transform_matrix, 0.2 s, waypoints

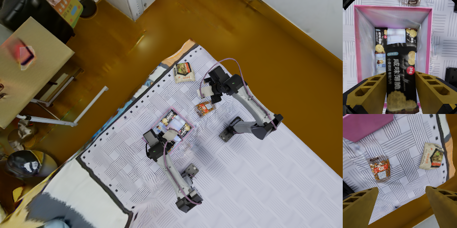R 298 -240 206, 23 10 -97, 89 -42 17, 93. L 272 125 157, 0 -37 -93, -99 -10 3, 50. Camera 281 84 1085, 9 -8 -99, -70 -71 0
right matrix: 0.391 0.890 0.232 0.298 0.900 -0.423 0.105 -0.240 0.192 0.168 -0.967 0.206; gripper: 0.093
left matrix: 0.102 -0.995 0.005 0.272 -0.925 -0.096 -0.368 0.125 0.367 0.033 -0.930 0.157; gripper: 0.050

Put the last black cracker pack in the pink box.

right matrix: 0.423 0.881 0.214 0.277 0.871 -0.460 0.170 -0.269 0.248 0.114 -0.962 0.220; gripper: 0.094
left matrix: 0.074 -0.997 0.021 0.287 -0.907 -0.076 -0.415 0.086 0.415 0.011 -0.910 0.161; gripper: 0.047
